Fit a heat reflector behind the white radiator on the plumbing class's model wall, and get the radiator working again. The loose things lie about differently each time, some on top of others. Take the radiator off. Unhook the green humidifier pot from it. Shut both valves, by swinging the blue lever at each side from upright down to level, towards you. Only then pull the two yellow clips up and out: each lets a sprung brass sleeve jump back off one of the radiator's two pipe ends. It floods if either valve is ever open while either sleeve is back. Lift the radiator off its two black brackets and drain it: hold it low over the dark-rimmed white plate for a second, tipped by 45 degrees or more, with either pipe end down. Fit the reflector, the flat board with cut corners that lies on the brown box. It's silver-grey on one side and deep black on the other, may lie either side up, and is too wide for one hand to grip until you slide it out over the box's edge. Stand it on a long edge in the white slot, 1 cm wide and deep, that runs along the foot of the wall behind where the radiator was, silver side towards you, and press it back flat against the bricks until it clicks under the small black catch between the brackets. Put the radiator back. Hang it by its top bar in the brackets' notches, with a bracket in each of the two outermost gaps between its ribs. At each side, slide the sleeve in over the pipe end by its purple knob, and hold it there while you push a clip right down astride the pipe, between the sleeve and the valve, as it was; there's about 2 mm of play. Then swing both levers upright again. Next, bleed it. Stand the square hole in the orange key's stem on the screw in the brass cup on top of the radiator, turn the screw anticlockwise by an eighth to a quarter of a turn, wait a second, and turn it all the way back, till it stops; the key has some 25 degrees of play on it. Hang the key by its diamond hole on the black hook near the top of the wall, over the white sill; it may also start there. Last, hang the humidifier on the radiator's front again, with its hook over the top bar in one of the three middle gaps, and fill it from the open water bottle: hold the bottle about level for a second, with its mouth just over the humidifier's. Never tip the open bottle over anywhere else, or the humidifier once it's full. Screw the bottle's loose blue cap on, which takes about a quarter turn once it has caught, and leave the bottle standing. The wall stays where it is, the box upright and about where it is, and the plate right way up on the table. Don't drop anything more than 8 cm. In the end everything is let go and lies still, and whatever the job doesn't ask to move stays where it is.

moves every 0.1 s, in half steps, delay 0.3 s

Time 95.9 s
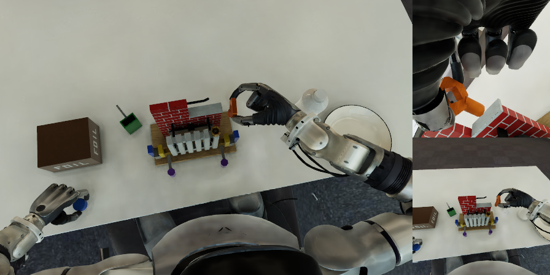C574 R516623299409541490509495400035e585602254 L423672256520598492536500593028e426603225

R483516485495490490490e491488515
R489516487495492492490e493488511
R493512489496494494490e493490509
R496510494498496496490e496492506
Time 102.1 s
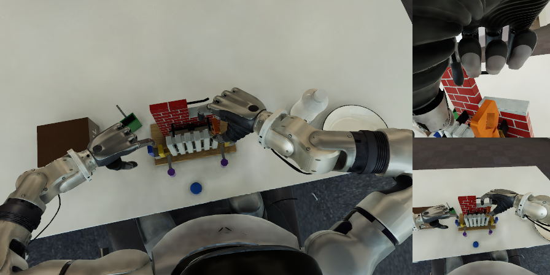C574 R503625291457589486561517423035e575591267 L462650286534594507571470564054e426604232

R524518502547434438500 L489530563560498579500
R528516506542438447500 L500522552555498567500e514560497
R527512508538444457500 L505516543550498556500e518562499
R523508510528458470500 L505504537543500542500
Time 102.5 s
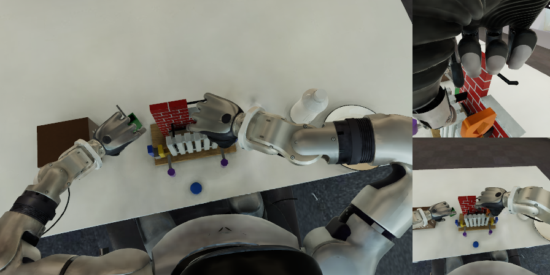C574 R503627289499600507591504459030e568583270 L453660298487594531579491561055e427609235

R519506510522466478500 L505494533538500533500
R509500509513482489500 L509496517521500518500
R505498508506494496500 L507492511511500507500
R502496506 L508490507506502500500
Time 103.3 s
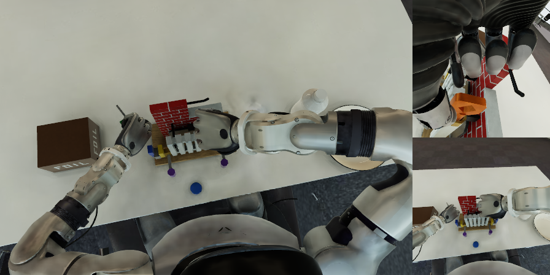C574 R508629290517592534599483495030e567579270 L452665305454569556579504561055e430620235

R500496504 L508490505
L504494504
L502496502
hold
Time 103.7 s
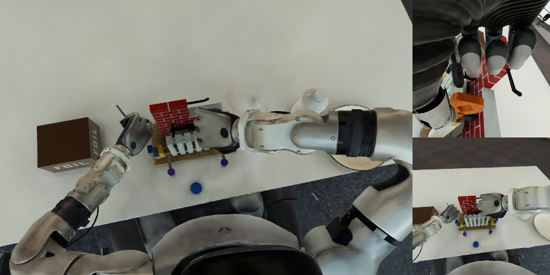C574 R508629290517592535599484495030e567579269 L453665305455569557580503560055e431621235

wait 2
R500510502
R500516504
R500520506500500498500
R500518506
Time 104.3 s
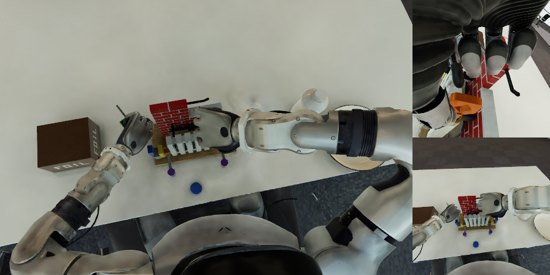C574 R508629290517592535599484494030e567579270 L453664305455569557580502560055e431621235

R500518506500500498492
R500518506500500498492
R498518504
R498514502500500500480
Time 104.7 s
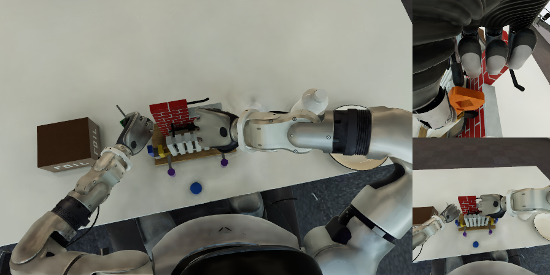C574 R508631291518592535598483494027e567580271 L453664305455569557580502560055e431621235

R500508502500500500480
R500504500500500500494
R500504500500500498494
R500504500500500498494
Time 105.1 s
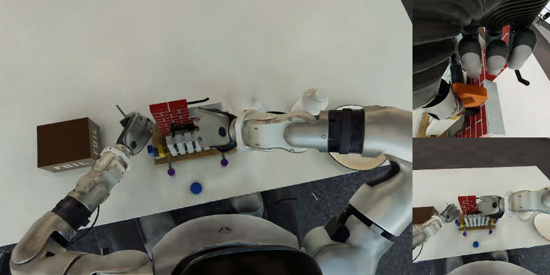C574 R508633292518592535598483494009e566582271 L453664305455569557580502560055e431621235

hold
hold
hold
hold
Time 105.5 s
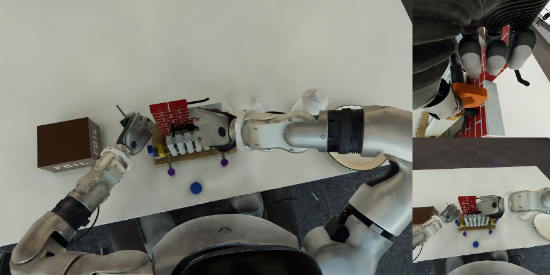C574 R507633292518592535598483494009e566582272 L453664305455569557580502560055e431621235

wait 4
R502502500500478500495
R504502500500456500495
R508504501500434500495
R512504501500424498495
R514504501500420496496
R514502503500418496496
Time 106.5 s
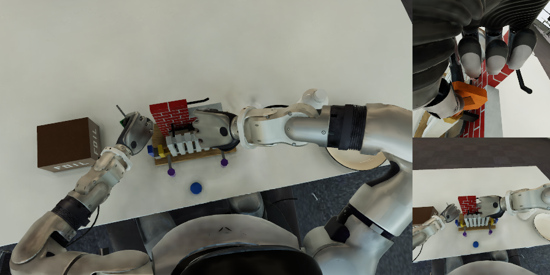C574 R507634292510592538598485511008e566582272 L453664305455569557580502560055e431621235

R514502505500418496496
R513502507500418496496
R511502507500426496496
R509502507502430496496
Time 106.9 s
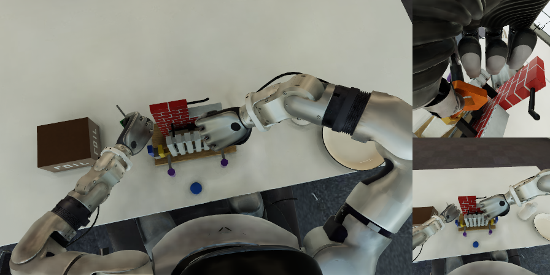C574 R508634293490592538582486556008e563582273 L453664305455569557580502560055e431621235

R509502507502444498496
R508502507502456498496
R506502504500476498496
R504500504500492498496
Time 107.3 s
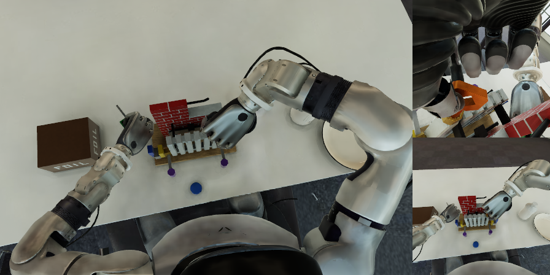C574 R509634294474592529548486586008e557583276 L453664305455569557580502560055e431621235

R504502502
R504502502
hold
R504500502
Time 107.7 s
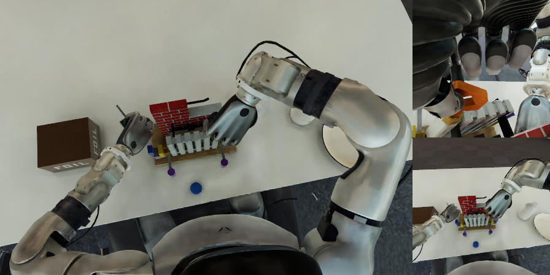C574 R509634294469592525535486593008e554583277 L453664305455569557580502560055e431621235

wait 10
R502502500494522502496
R502502500490544505496
R500502496490568505496
R498500494494578504496
R497500492496582500496
R495500492498584498496
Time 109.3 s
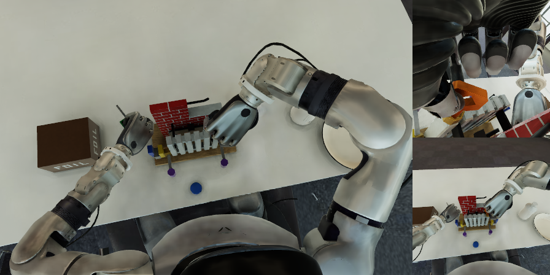C574 R509634294471592526550491586008e557584276 L453664305455569557580502560055e431621235

R494500494498584498496
R494500494498584498496
R494502496498586500496
R494500496498586500496
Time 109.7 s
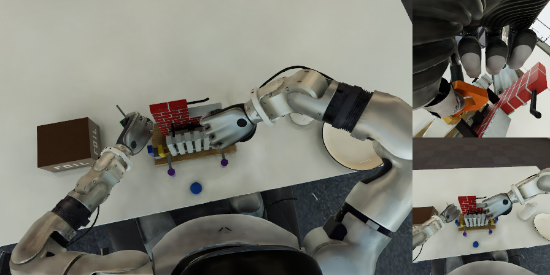C574 R509634293487593535585492552008e565584273 L453664305455569557580502560055e431621235

R496500498498582500496
R496500500498578500496
R498500500498564500496
R500500500498552502496
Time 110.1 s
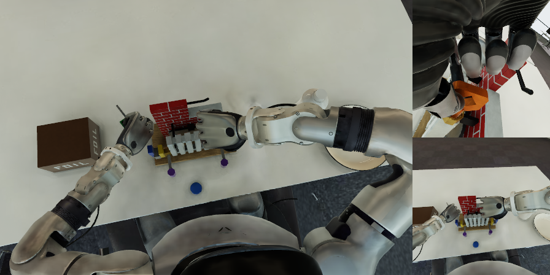C574 R507634292506592538599491505008e569585271 L453664305455569557580502560055e431621235

R504500500498530502496
R504500502498516502496
R506500500498488500496
R508498503498470500496
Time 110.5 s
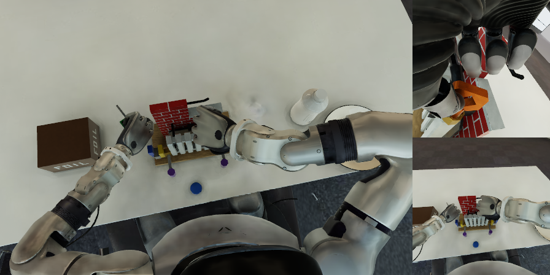C574 R506634292519592534595491472008e566587273 L453664305455569557580502560055e431621235

R508490501498462500496
R508480499498464500496
R507468517496476500496
R507460537496486500496
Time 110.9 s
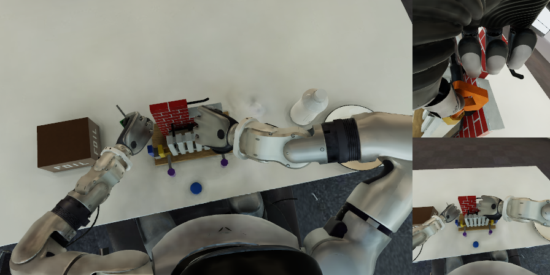C574 R507634292516592535597491480008e567586272 L453664305455569557580502560055e431621235

R506458557498492502496
R501460566500494504496
R490466549502488506496
R489470539506488506496
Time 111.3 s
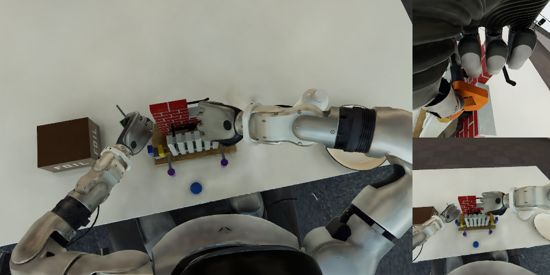C574 R509630296513593534599488494008e568583271 L453664305455569557580502560055e431621235

R490476523506492506496
R489480509506494506496
R490480501504496506496
R488482499504496506496
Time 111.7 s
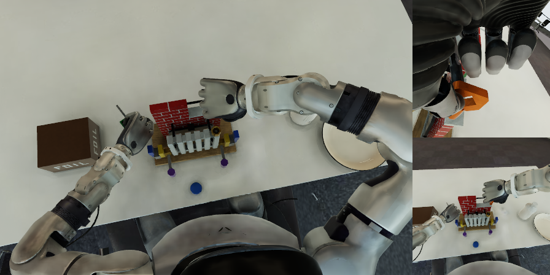C574 R509628305512593534599488498008e566582272 L453664305455569557580502560055e431621235

R488482499504498506496
R488482501504498506496
R490484501502498506496
R492490499
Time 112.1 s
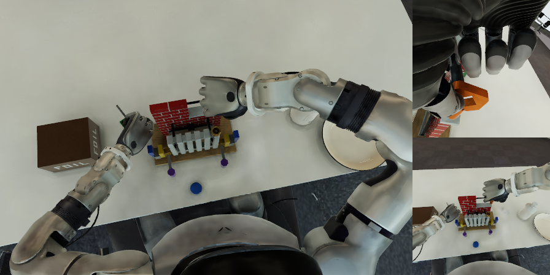C574 R510627305512593535599487499008e565582272 L453664305455569557580502560055e431621235

R496494500
R498498498
R498498500
hold
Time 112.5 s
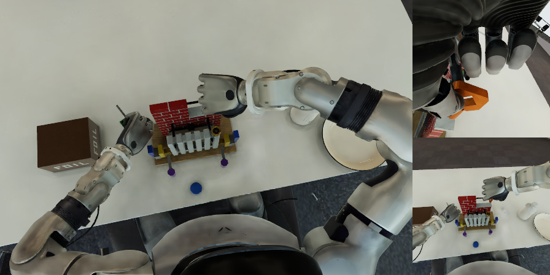C574 R509626306510593537599490500008e565582272 L453664305455569557580502560055e431621235

hold
hold
hold
R488500495504500502496 L489512511
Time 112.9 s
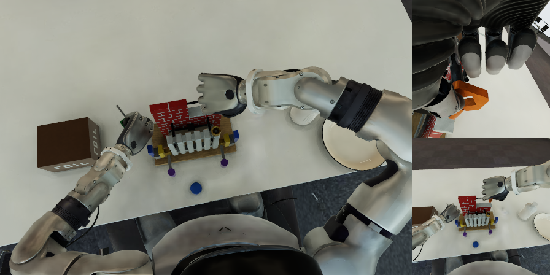C574 R508625306509593536600490500008e565582272 L453664305455569557580502560055e431621235

R477500492506500504496 L476524522502498502500
R469504489506500504496 L472532524500498502494
R469508491 L476534518500500502494
R470512494 L487522509498500502476
R472516496 L494512502498500502477
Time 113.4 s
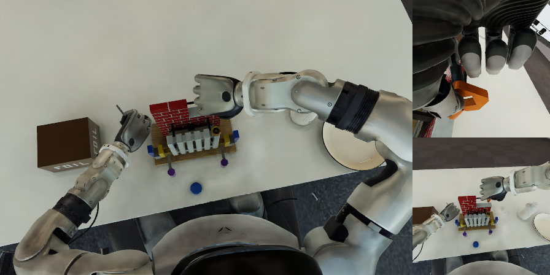C574 R506625305507592538600492500008e564582273 L451666308455568558579501561055e431622236

R480520496 L500504500500500502491
R488520497 L500504500500500502491
R496514500502502500514 L500504498500500502491
R500510500502502498506 L500504498
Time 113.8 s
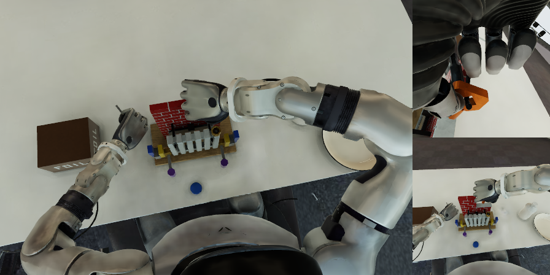C574 R500627303507592539600493500008e561583274 L449669310454568558579501561042e433623238

R504508500
R504508500
R504508500
R504508500
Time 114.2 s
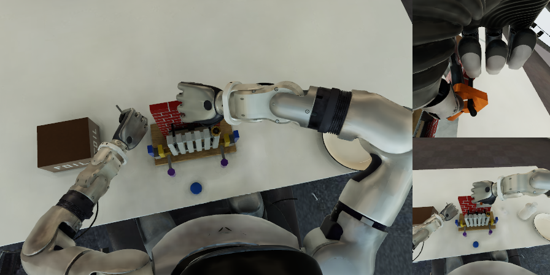C574 R498628303506592539600494499010e560584275 L449669310454567558579501561042e433623238

R504506500500500498511 L500476496494506500490
R502504500500500500511 L503450492492510497490
R502502500500500500506 L514416475477530490490
L523392464465546483490
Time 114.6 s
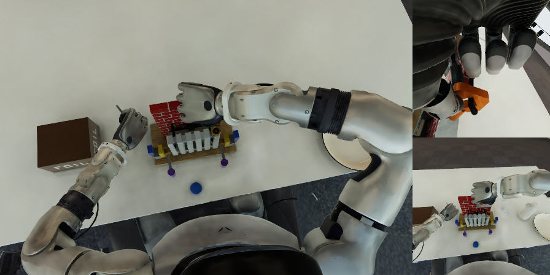C574 R498628303506592539600493499011e560584275 L449668310454567558579502561042e432622238

L534388445455558486490
L548396430453560486490
L565410415458558495490
L576422404464554503490
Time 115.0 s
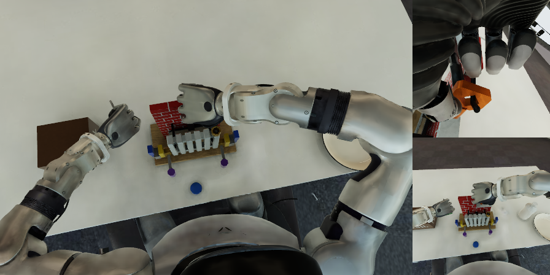C574 R499629303507592539600493499016e560584275 L448655305464576554589511544042e427608237

L598448401477550506490
L610468406487546509490
L623492421498538504490
L627504436506532498490
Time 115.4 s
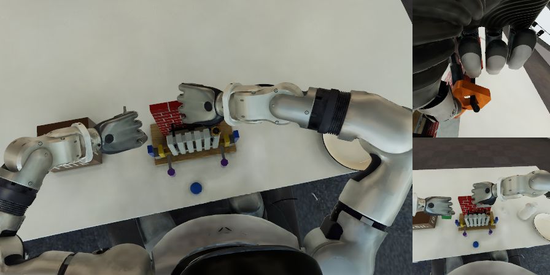C574 R499629303507592539600493499016e560584275 L459639292480587544598518509042e427596238

L619526465515508485490
L609538493524490478490
L574542528532470474490
L546538548536460473490e527612488
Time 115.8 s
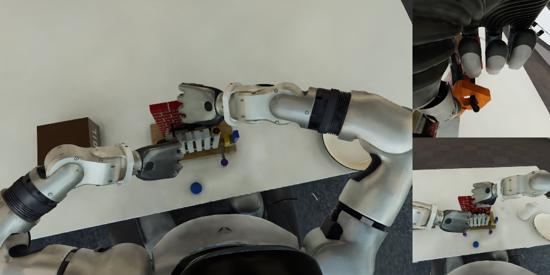C574 R499629303507592539600493499016e560584275 L480639279487587548597522486042e428599242

L518530552532460478490e522588474
L508516549529466482490
L497500538521480494490
L501498516510492497490
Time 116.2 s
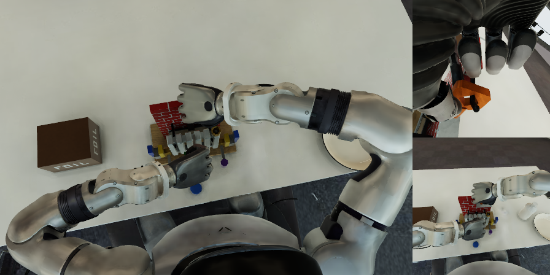C574 R499629303507592539600493499016e560584275 L493648281492581558600508503042e431616244

L502496504
L504496500
L504496498
L504496498
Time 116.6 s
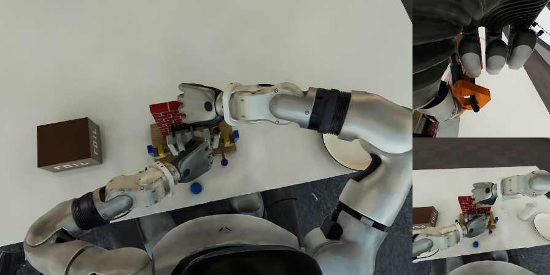C574 R499629303507592539600493499016e560584275 L493650286488575565599503516042e434623242

L504496498
L504496498
L504498498
hold
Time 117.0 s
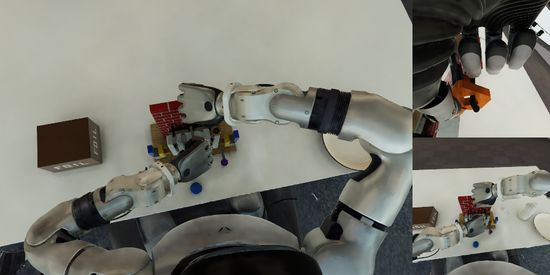C574 R499629303507592539600493499016e560584275 L493650287487575565599503516042e434623242

hold
hold
hold
R505476488 L500506498
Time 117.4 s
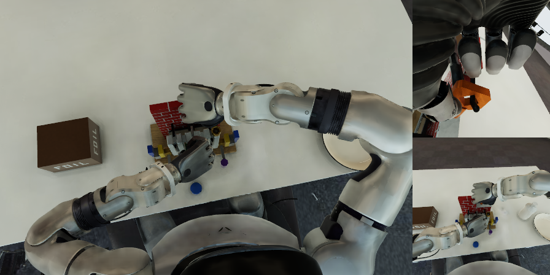C574 R499629303507592539600493499016e561583275 L494649286488575565599502516042e434623242

R510452477 L502512498
R537424487496504506510 L502510500
R560410503493508511510 L500506504
R587410519482520523516 L498514502
R595416522475526532513 L498522502
R609438523462538545520 L496526502506500502490
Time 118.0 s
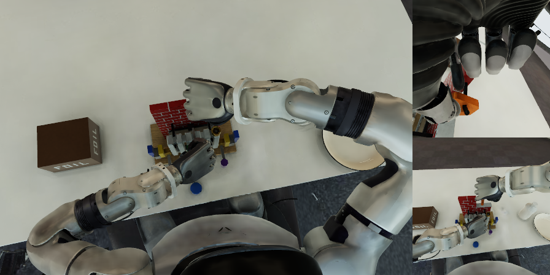C574 R504619302507591540600495496021e565580271 L494651286489575565599501515042e434624241

R617456523454548554516 L498530502514500505490
R622488526447554562520 L500516502512500503490
R622508528445556566515 L500506504508500503490
R620526530447556566519
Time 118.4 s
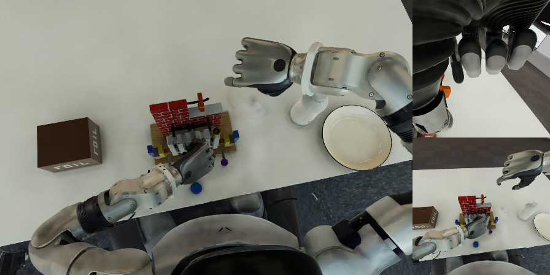C574 R524606308494597525596513474044e575580262 L494654286488574567599502516042e435625240

R618532529453556564514
R616540531459558563515
R614544531463562561510
R608554531467566558506
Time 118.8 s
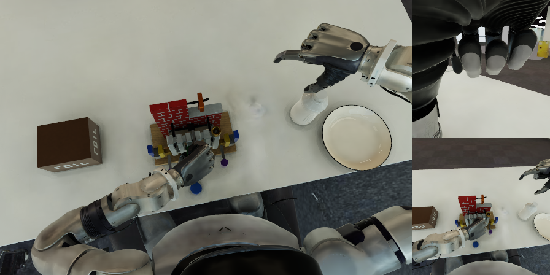C574 R547611313463593500570528434069e582587257 L494655287487570570599502516042e435627238

R602562528470572554500
R587578517468580548500
R574592508466588543500
R547606490465588537500
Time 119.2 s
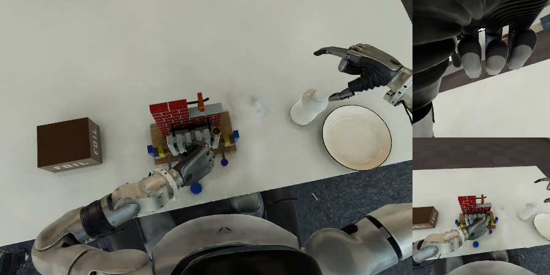C574 R569625317430572500522522405079e584596256 L494655287487570570599502516042e435627238

R526616478461586533500
R509606469464574525500
R499596466466564519500
R496574470475548514500 Le496492506
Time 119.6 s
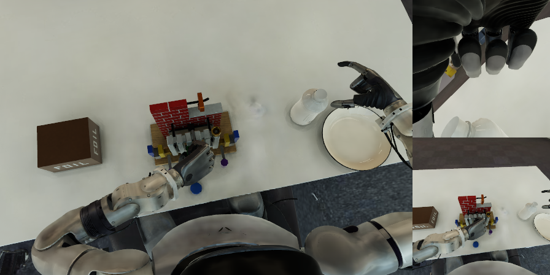C574 R578642316423557528467502406079e587599251 L494655287487570570599502516042e435627238

R496558472479536510500 Le496490506
R499536482488520505500
R499522488492508503500
R501512492496504502500
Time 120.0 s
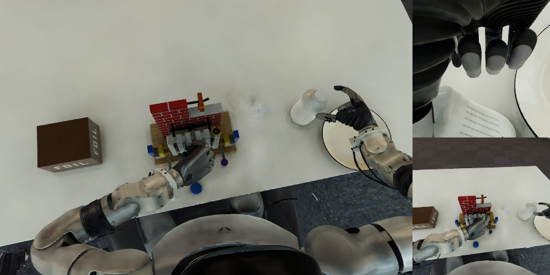C574 R577653312428555542442486420079e587599249 L494655287487570570599502516042e435626239

R501510492
R501510492
R503510492
R502508494
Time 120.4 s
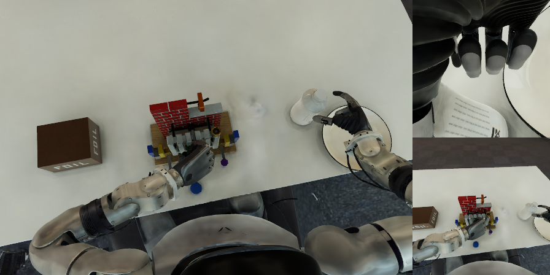C574 R576655311430555545438483424079e587599249 L494655287487570570599502516042e435626239

R500504496
hold
hold
hold
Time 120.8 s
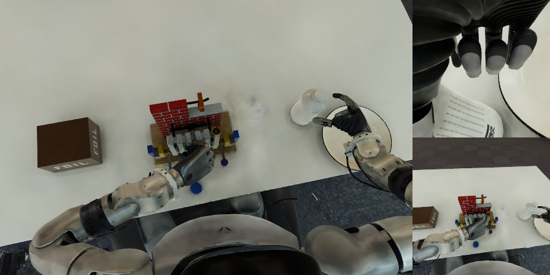C574 R577657310430556545437482424079e587599249 L494655287487570570599502516042e435626239

R485514509 L500500500500502500514
R470530520 L500500500500502500505
R470532524500500500490 L500500500500500500512
R478524524500502498490 L495496508502496500513
R491508517502502498469 L493474489500492494509
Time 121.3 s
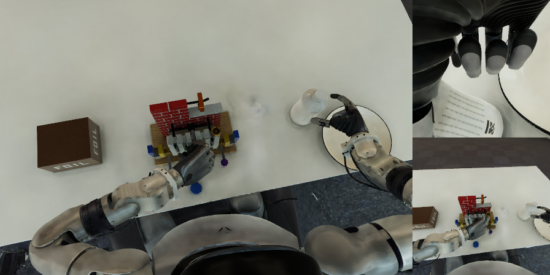C574 R574658310430556544438481424079e587600250 L494655286488570570599502515043e435626239

R499502508502502498473 L494452469499488488500
R504498502500502498490 L477434464492470455509
R504498502500500498490 L456430470486452429508
R504498502500500498491 L433434481483440414511
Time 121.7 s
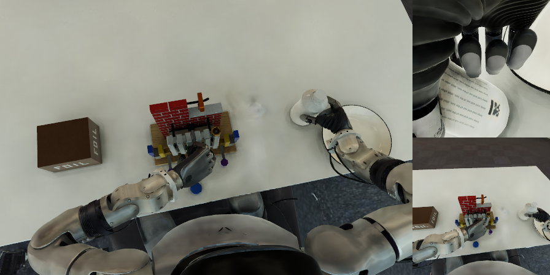C574 R570663313429556544438481424059e585604255 L493654285487571569599501517054e434624237

R504498504 L429432488487436409508
R496476504502492498490 L419446490489434409510
R488454503504482498490 L411454489489432411508
R448448494506444500490 L407464487489434411510
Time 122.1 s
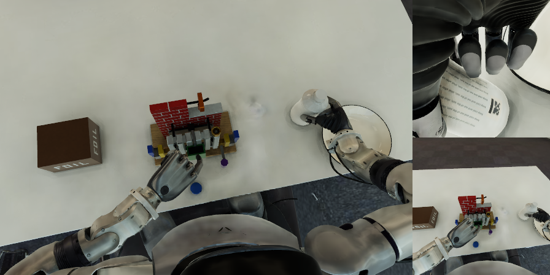C574 R570663313429556544438481424058e585604255 L485646277500583556583469546064e429616222

R413452489510410505490 L405466488491436411508
R396454470508390503490 L398480494491438413506
R393446457508386499490 L388492493487434413500
R395440433502392500490 L386502495487436413500
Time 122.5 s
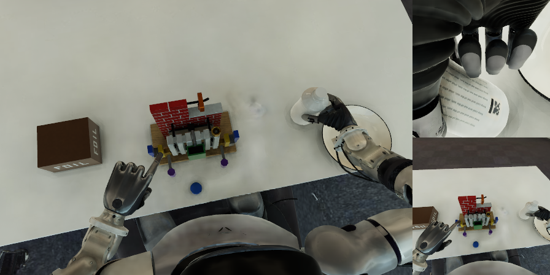C574 R567658312423557529453480414057e586601253 L469643271523584550531446578076e429602208

R396440416494398502490 L384512491485440415500
R401438404487410507490 L394520492486448425500
R404438396483420513490 L404524490485454435500
R404442398485434517490 L426524492486464451500
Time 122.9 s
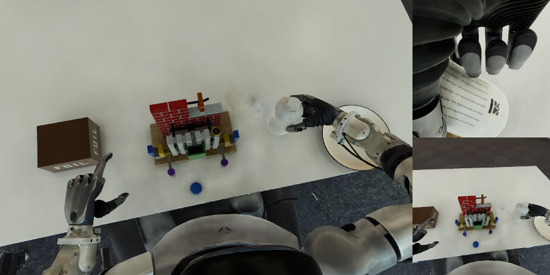C574 R549650302423556469521477405057e585599256 L448643269545569557463457582079e432597201

R400444400487444517490 L443524489487472461500
R395458407497462514490 L467516491492484479500
R391470413505478510490 L483510493495490492500
R400484426514492505490 L492506493
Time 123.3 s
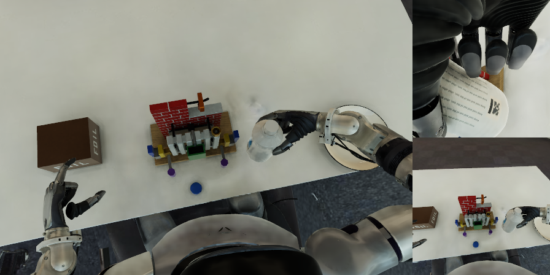C574 R535643287438547438555470422057e584596256 L436646269552557563436477574079e433599200

R411492437520500500490 L494506494
R430496450522502498490 L496504494
R445498460520502498490 L496506494
R468494475512500501490 L496504496
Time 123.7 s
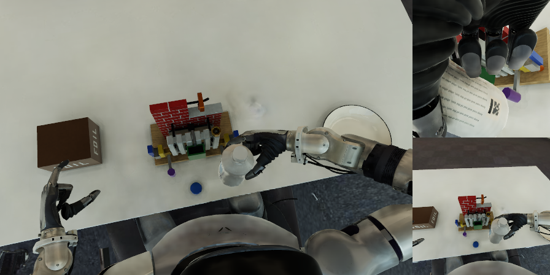C574 R518640274442547433563474427057e583595258 L433647268553555565431482571079e433600200

R483490485506498502490 L498502498
R489488491504496506490
R489488491504494506490
R491486491504494506490
